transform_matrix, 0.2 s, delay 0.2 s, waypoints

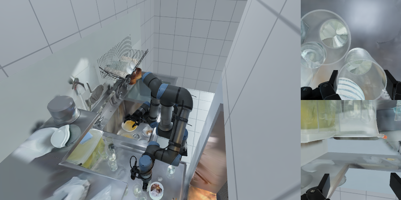R 452 164 577, 41 91 0, -91 41 0, 88. L 230 566 461, 0 -1 -100, 0 -100 1, 67. Camera 145 985 1604, 10 -75 -66, -99 -13 0
right matrix: -0.004 -0.913 0.408 0.452 -0.003 0.408 0.913 0.164 -1.000 0.002 -0.004 0.577; gripper: 0.088
left matrix: 1.000 -0.004 -0.002 0.230 -0.004 -1.000 -0.005 0.566 -0.002 0.005 -1.000 0.461; gripper: 0.067

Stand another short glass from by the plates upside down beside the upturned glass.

right matrix: -0.004 -0.914 0.407 0.452 -0.011 0.407 0.913 0.164 -1.000 -0.001 -0.012 0.577; gripper: 0.087
left matrix: 1.000 -0.010 0.007 0.234 -0.010 -1.000 -0.002 0.562 0.007 0.002 -1.000 0.484; gripper: 0.027
